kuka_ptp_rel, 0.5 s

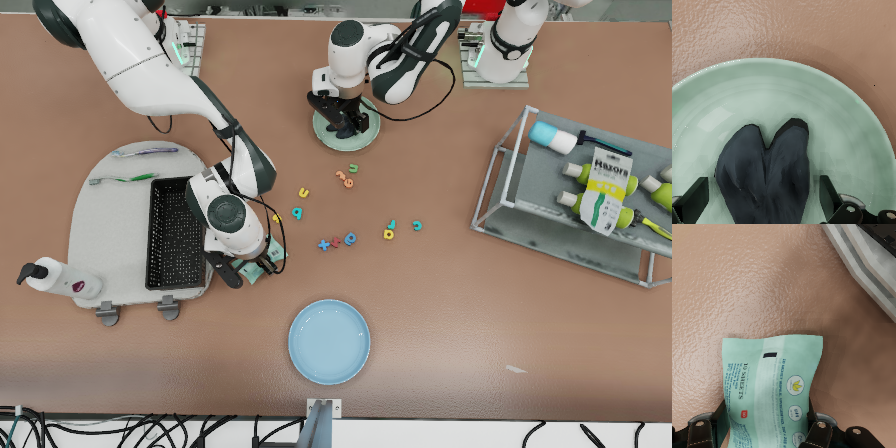R joints 23 50 8 -82 -8 133 81, 628 -170 8, 1 0 -100, -74 -68 0, 60. L joints -41 25 -22 -131 19 152 -33, 217 54 12, 0 0 -100, -71 -71 0, 89. Camera 882 21 1035, -33 0 -95, 0 100 1

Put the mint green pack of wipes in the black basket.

R: PTP_REL {A1 0.12, A2 -0.78, A3 -0.02, A4 -0.01, A5 -0.10, A6 -0.54, A7 -0.02}
R: GRIP(18.9)
L: PTP_REL {A1 1.27, A2 -2.34, A3 -1.39, A4 -0.54, A5 -1.77, A6 -1.72, A7 1.44}
L: GRIP(88.8)
